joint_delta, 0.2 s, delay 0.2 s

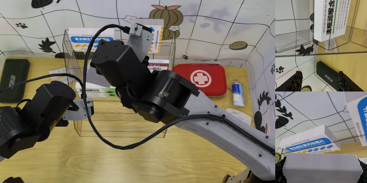R joints 59 94 103 -41 37 56, 319 20 373, 87 26 -43, 0 -85 -52, 76. L joints -47 63 63 -53 -32 53, 257 172 248, 74 -1 -67, -67 -2 -74, 45. Camera -47 -26 869, 45 -1 -89, -1 -100 1

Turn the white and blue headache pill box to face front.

R372351383349143829496 L268517432626340603499
